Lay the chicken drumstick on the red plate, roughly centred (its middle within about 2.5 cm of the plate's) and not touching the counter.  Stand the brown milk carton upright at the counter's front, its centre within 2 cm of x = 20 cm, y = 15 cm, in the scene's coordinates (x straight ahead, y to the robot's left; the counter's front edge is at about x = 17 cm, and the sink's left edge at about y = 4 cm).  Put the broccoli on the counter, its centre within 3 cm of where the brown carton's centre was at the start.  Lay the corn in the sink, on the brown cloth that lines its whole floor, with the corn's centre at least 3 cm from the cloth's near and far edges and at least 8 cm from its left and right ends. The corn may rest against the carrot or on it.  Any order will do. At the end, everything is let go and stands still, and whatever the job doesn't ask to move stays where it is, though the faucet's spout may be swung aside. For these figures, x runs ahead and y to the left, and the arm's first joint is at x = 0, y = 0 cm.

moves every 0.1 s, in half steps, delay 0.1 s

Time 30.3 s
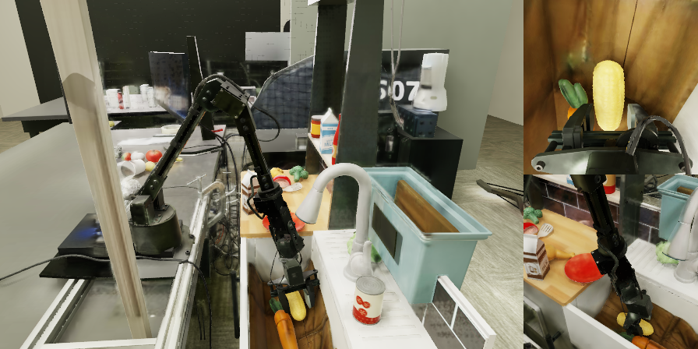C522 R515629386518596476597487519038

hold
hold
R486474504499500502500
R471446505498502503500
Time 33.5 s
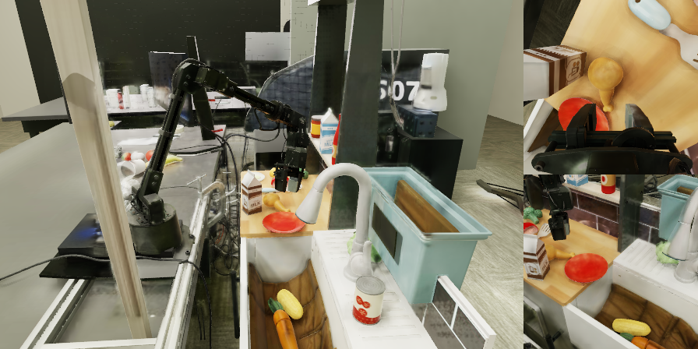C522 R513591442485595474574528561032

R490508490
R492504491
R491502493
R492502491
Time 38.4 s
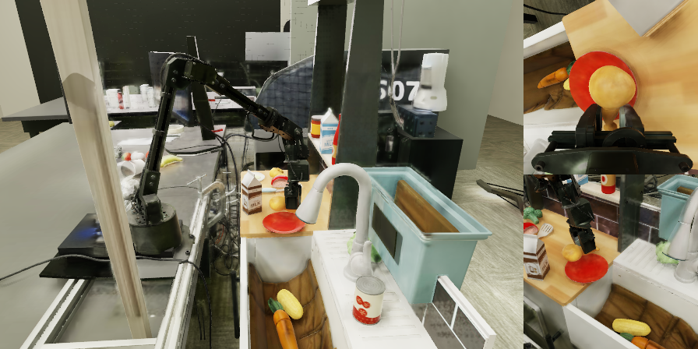C522 R516594425501595468522531593019

R492494478500478497500
R496492489501488496500
R497496495501494498500
R498502499
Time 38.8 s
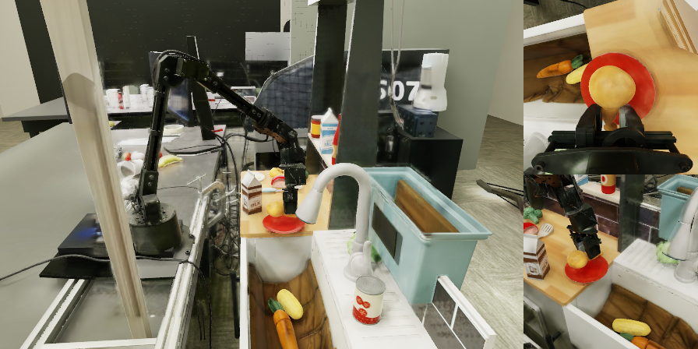C522 R515595421505595469511531595019

R497506498498496499500
R497508498497494500500
R497508498
R498504499
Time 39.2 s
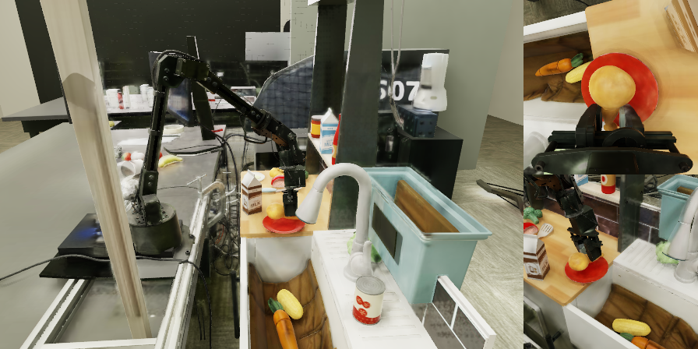C522 R515596421506595469510530595019

hold
hold
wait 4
R499504502
R500510500
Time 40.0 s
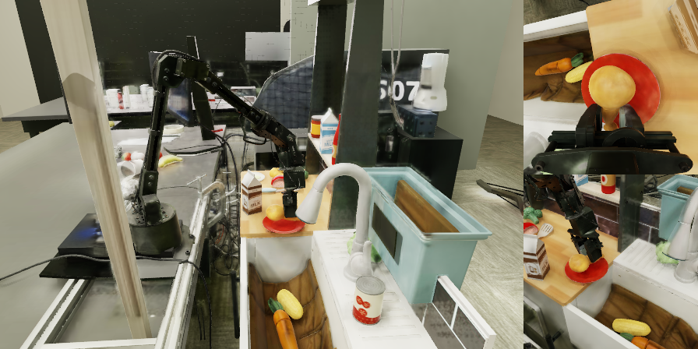C522 R515596420507595469509531595019

R501512498
R498512499
R500512500
R500508500502502501514
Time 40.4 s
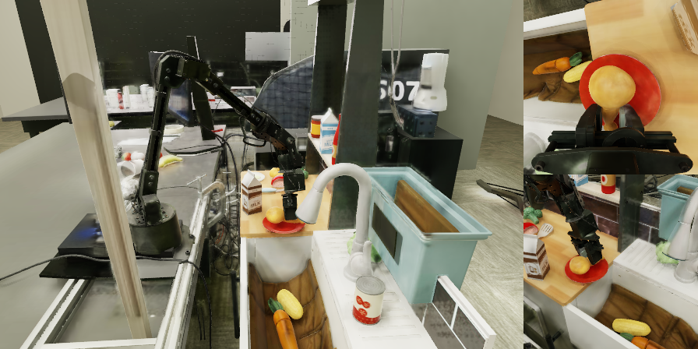C522 R515598420508595469508531595019

R500506500502502501513
R500504500500502500508
hold
hold
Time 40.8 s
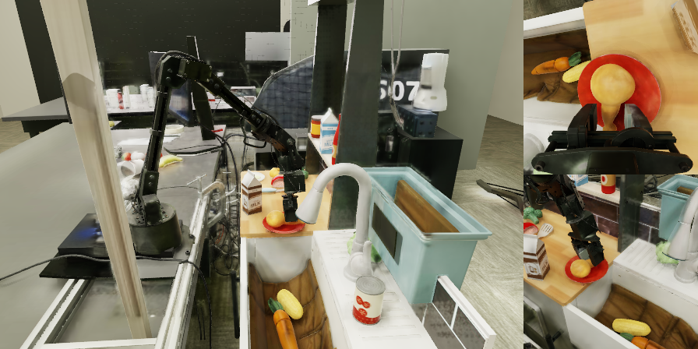C522 R515598420507595469508531595031

hold
hold
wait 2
R499468514501500498500
R499436527502500497500
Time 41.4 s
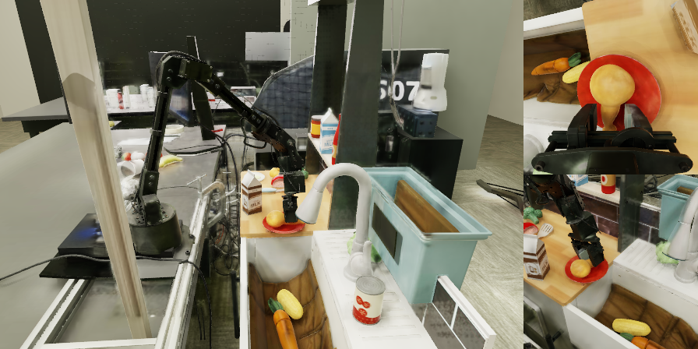C522 R515599420507595469508531595031

R501438534502492497500
R505452539505486497500
R501474554503474502500
R504484567503466505500
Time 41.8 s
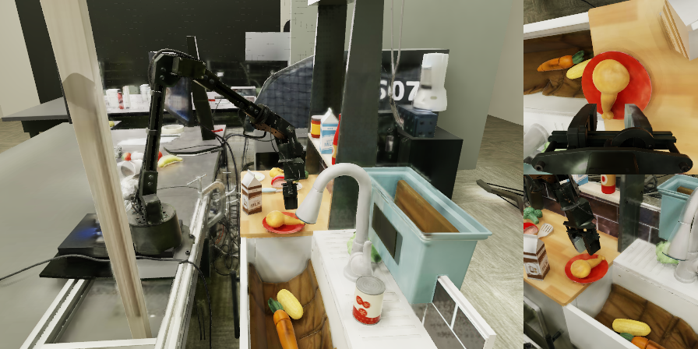C522 R515592424508595469504531595031

R505488578505460507500
R505490578505458507500
R503496577504458508500
R503496577504460508500
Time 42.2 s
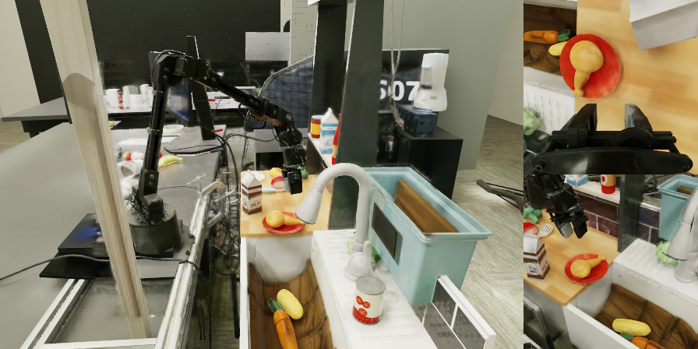C522 R518588437513596475479527594031

R505496578504460508500
R505496578504458508500
R501496580505458509500
R499496578504460511500
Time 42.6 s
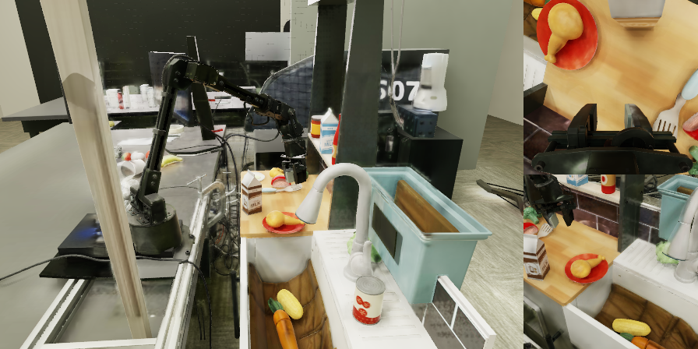C522 R520587450515597482452523585031

R501496580503460510500
R501496580504460508500
R498498580504460508500
R496502579504460508500
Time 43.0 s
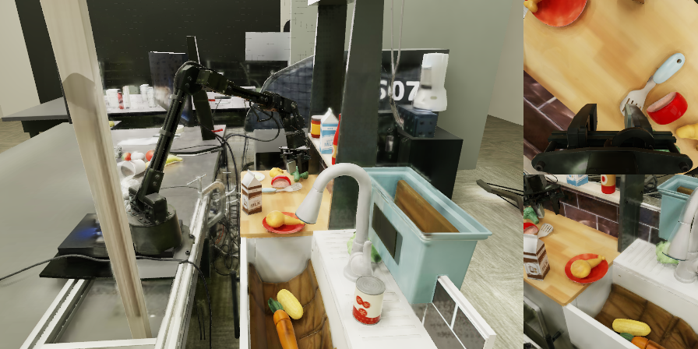C522 R523586464515598488430519569031

R496506576503458510500
R495508567501462508500
R492508549501474506500
R491512541501480506500
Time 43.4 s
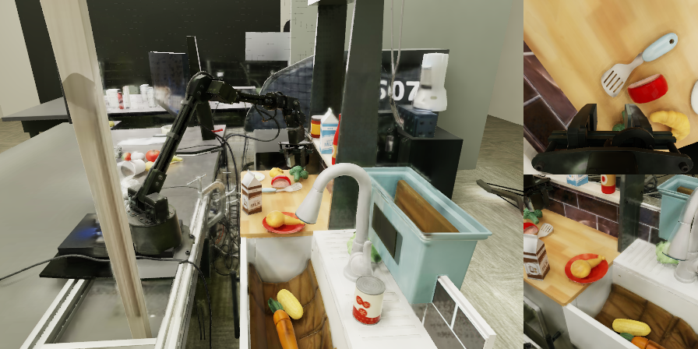C522 R524587476513599493415515550031

R490512538501480506500
R493510535502482504500
R490508528500484503500
R492510519500490503500
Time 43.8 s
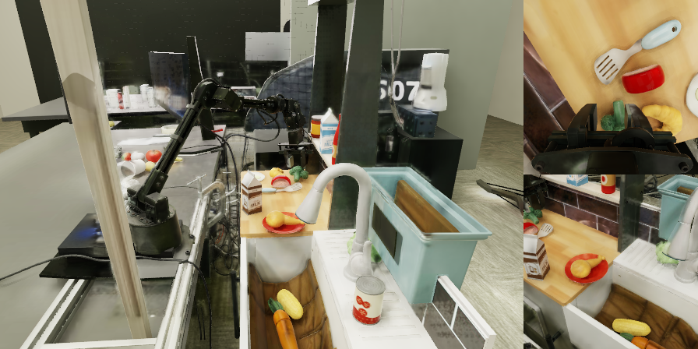C522 R525589482512599495409513540031

R493512515500494503500
R494512513
R494510513503494500500
R494510513503494500500
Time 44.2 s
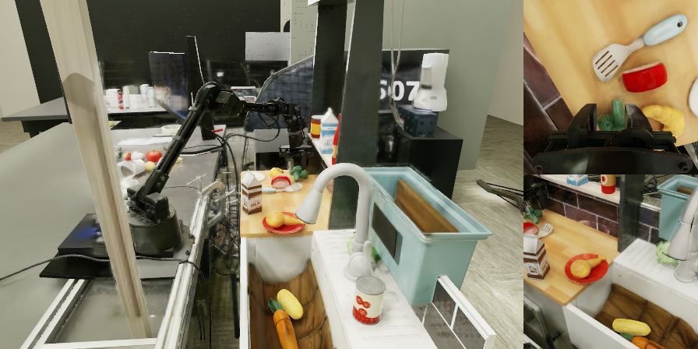C522 R525592483511599495408513538031

R493506512
R493504512
R491500511
R491498511
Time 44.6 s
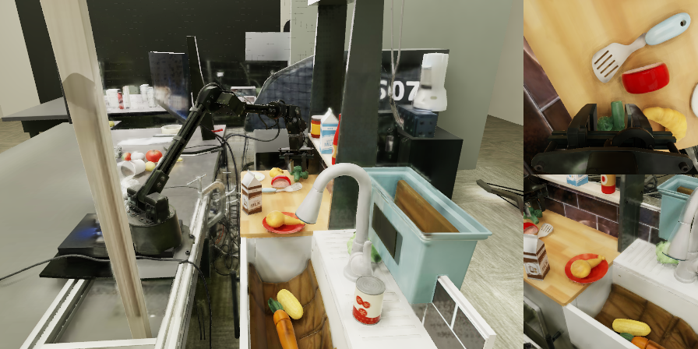C522 R525593483511599495408512537031

R491498511
R491496511
R493498509
R495498506
R498498503
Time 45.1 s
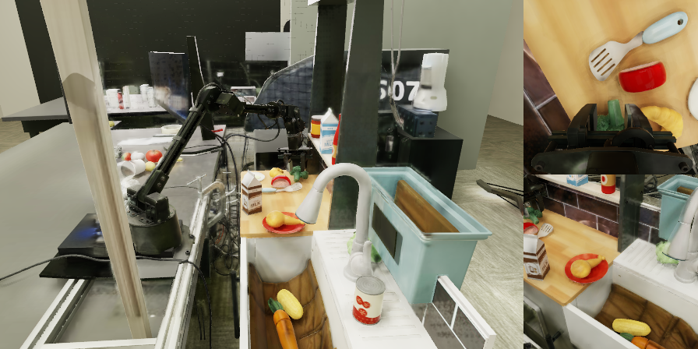C522 R524593484511599495408512536031

hold
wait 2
R495516496
R491528495498500503500
R494524495
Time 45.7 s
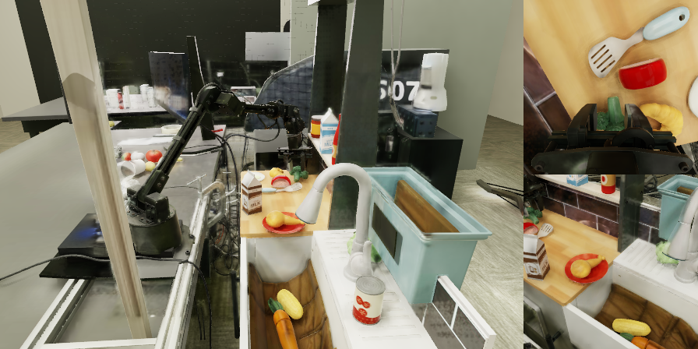C522 R524594484512599497407512536031

R495524496
R497528498
R497522498
R498520496
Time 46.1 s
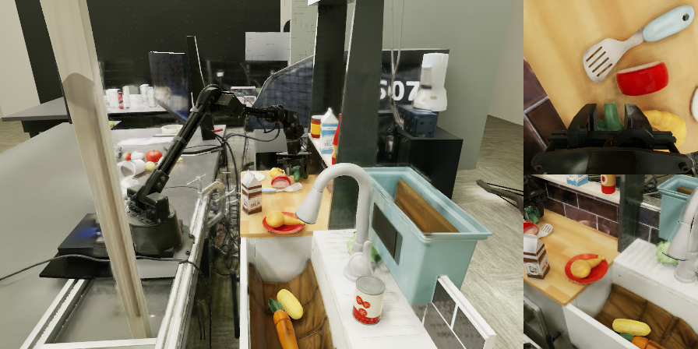C522 R524597484511599496407512535031

R500518497
R501520496
R501520493
R502520494
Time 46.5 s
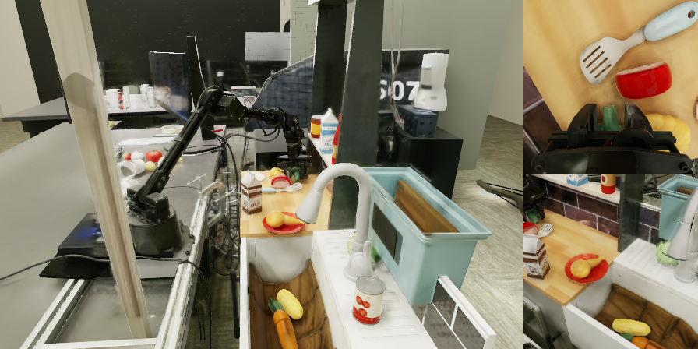C522 R524600484511599496407512535031

R502516494
R502512494500504500494
R502506494500504500494
R502506494497502500488
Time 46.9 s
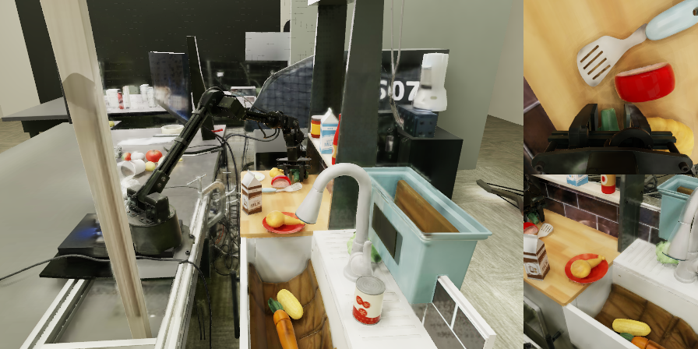C522 R524602485511599497407512535027

R502506491497502500488
R501506493497502500488
R502504494499502502490
R501504496499500502494
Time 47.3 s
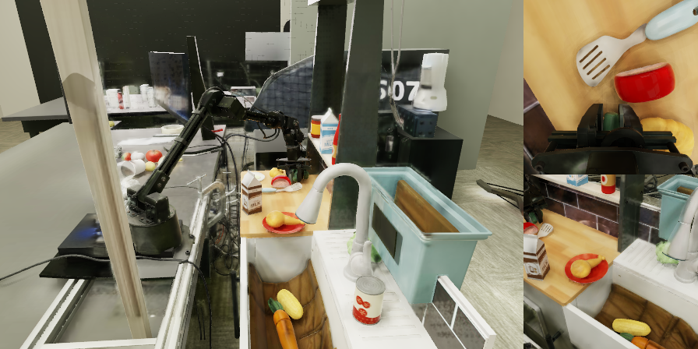C522 R524602485511599497407512535017

R501504496500500500494
R500504497500500500494
R498502499499500502504
hold
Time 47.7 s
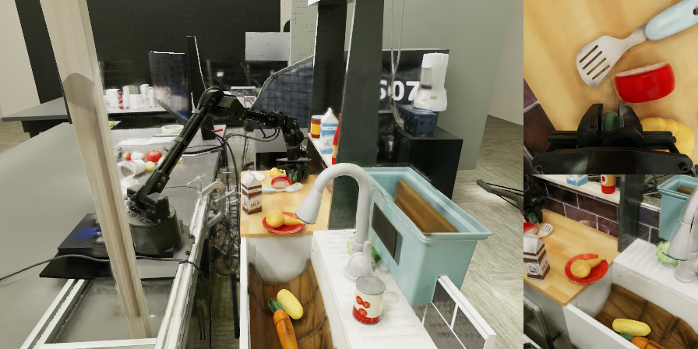C522 R524602485511599497407512535017

hold
R502470501501500498500
R502438504504500498500
R492412507
R481400508504504498500
R478410503505510497500
